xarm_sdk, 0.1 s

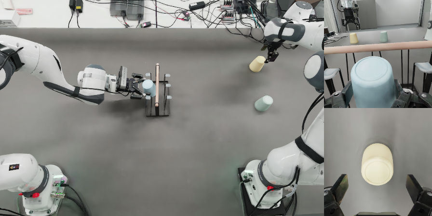R 658 -657 110, 0 -1 -100, -100 1 0, 85. L 446 26 120, 0 -96 -27, -100 1 -1, 68. Camera -69 -8 1029, 40 -3 -92, -3 -100 2
right.set_servo_cartesian([658.4, -657.3, 110.4, 179.9, -0.4, -90.5])
right.set_gripper_position(843)
left.set_servo_cartesian([445.8, 26.4, 119.5, -177.0, -74.5, -93.3])
left.set_gripper_position(683)

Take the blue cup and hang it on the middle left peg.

right.set_servo_cartesian([659.0, -657.3, 109.8, 180.0, -0.1, -90.3])
right.set_gripper_position(850)
left.set_servo_cartesian([442.8, 33.3, 116.0, -179.3, -71.5, -90.9])
left.set_gripper_position(279)
